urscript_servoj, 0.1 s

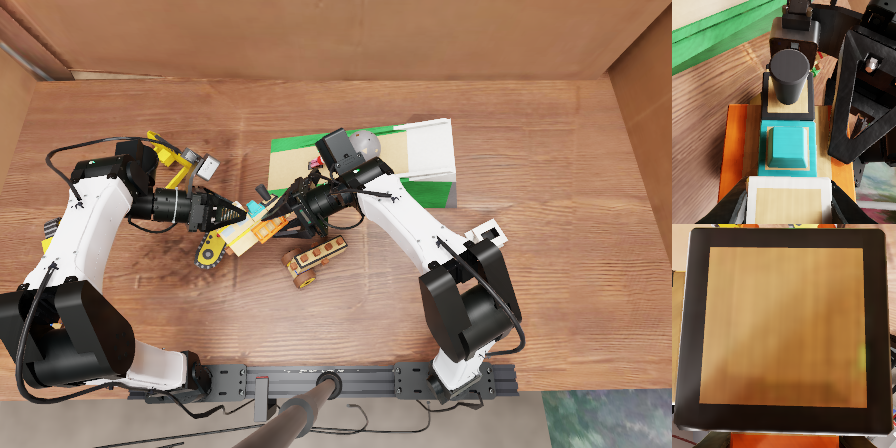R joints 29 108 80 -40 -68 67, 280 83 188, -31 88 -36, -56 -47 -68, 31. L joints 8 98 74 -74 61 41, 303 147 193, 6 -88 -48, -51 -44 74, 31. Camera 53 -33 850, 33 0 -95, -1 -100 0
servoj([0.5064, 1.8931, 1.3897, -0.6901, -1.1799, 1.1701]) # right
rq_move(165) # right
servoj([0.1394, 1.7161, 1.2993, -1.2901, 1.0626, 0.7154]) # left
rq_move(164) # left

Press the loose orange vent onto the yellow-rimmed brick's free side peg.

servoj([0.4901, 1.9306, 1.3869, -0.6511, -1.0860, 1.1419]) # right
rq_move(255) # right
servoj([0.1134, 1.7011, 1.3046, -1.3501, 1.1828, 0.6970]) # left
rq_move(255) # left
